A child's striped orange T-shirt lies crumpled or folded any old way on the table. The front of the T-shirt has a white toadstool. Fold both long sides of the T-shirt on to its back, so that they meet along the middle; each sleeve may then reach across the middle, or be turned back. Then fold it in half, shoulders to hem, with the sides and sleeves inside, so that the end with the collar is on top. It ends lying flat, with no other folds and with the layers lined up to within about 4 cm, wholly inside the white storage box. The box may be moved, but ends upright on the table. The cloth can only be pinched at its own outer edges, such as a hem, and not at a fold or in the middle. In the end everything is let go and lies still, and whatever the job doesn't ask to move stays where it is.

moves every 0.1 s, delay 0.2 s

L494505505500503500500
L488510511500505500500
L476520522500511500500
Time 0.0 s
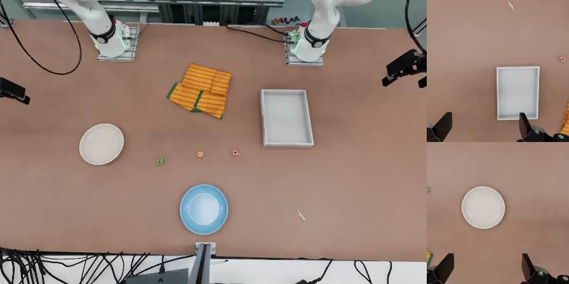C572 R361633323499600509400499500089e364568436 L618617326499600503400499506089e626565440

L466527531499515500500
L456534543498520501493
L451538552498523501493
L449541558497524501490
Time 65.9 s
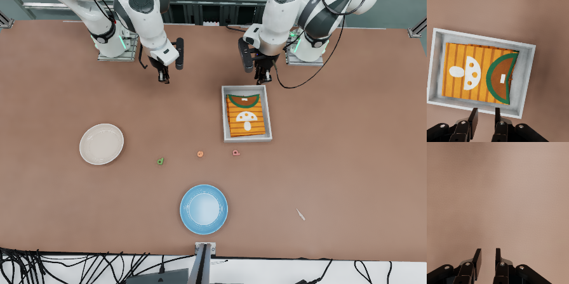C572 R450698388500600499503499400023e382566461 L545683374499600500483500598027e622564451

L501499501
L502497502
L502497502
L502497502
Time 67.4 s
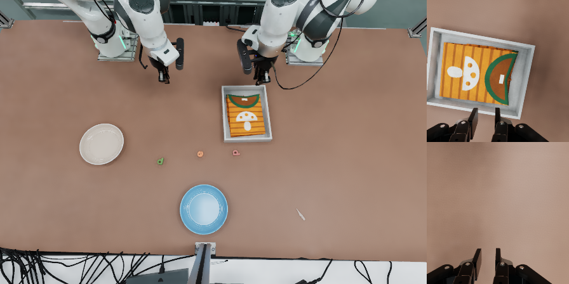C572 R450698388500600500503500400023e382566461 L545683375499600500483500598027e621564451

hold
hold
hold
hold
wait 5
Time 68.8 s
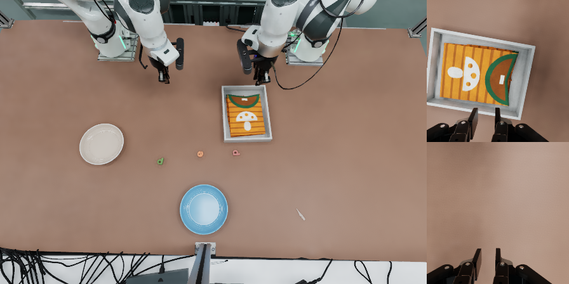C572 R450698388500600500503500400023e382566461 L545683374499600500483500598027e621564451

done
